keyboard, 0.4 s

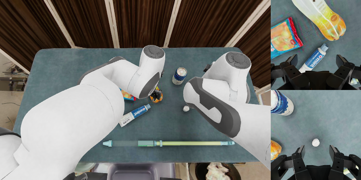R 297 702 252, 2 100 2, 87 -1 -50, 54. L 44 734 267, -4 99 -10, 91 -1 -42, 85. Camera 859, -1 93 38, 100 1 0

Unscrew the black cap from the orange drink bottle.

R> d7 r48 w7 e14 L> d18 r15 w31 k3 q15 j1
